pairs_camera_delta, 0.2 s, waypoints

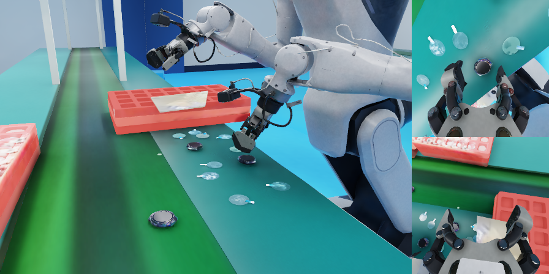R -157 -216 1010, -73 66 -18, -48 -31 82, 121. L 106 16 882, -42 80 44, 43 -25 87, 67. Camera 366, 0 -94 -33

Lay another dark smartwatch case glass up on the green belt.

L: position x=+2 y=+0 z=+2 rotation rx=+0.0 ry=+0.2 rz=+0.0 grip=+1
